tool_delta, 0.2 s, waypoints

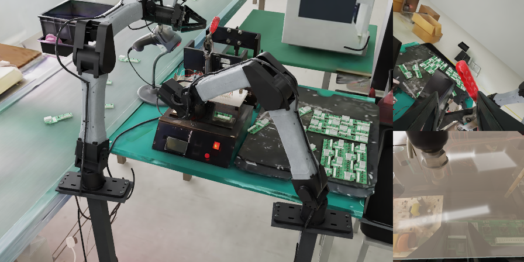R 32 767 1202, 32 49 81, 92 2 -38, 24. L 18 516 1302, 98 17 -12, 0 -57 -82, 43. Camera 883, 0 58 82, 100 0 0

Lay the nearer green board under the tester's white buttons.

R488501511499498495489 L500500500500500500501
